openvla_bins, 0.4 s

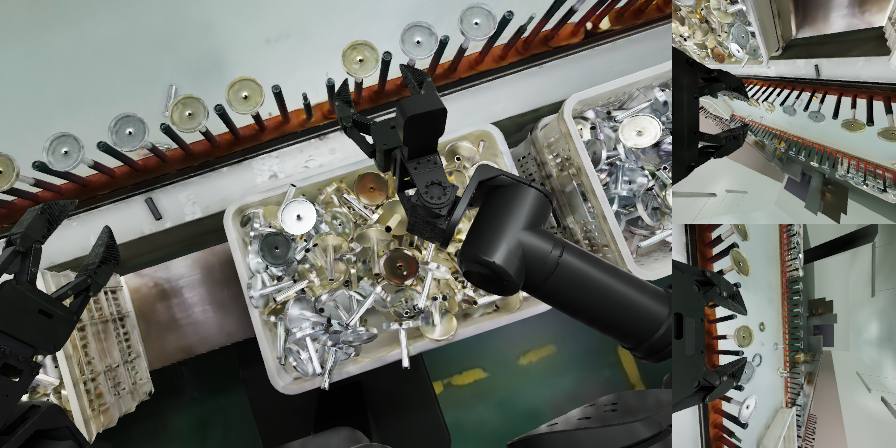R 54 -232 609, -25 -86 44, 96 -26 3, 81. L -296 -9 491, 12 -75 66, -41 -64 -65, 46. Camera 827, -1 -12 -99

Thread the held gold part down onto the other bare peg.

done
